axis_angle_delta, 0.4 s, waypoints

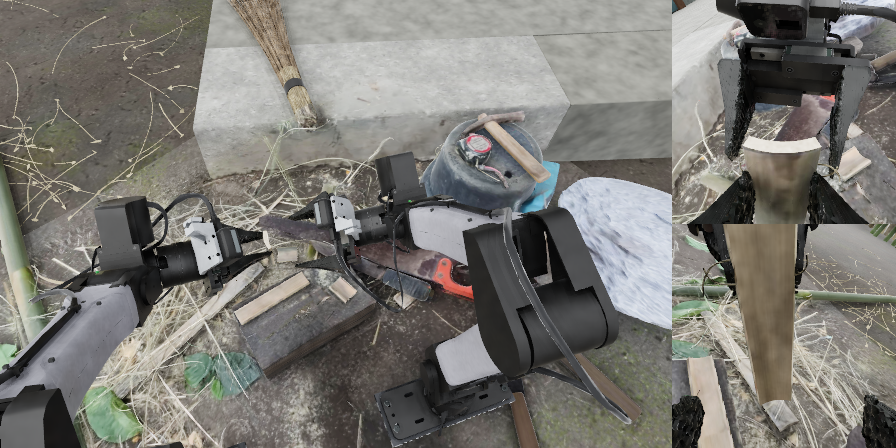R 272 -59 196, 23 94 -25, 94 -14 32, 77. L 257 3 236, 9 -96 -25, -94 -1 -33, 28. Camera -100 7 795, 53 -18 -83, -32 -95 0

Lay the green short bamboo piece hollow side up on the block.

right position: 0.0 4.3 -0.3; rotation: -0.03 0.00 1.00 7.8; gripper: 7.8
left position: 0.0 0.0 0.0; rotation: 0.45 -0.76 -0.46 0.2; gripper: 2.2
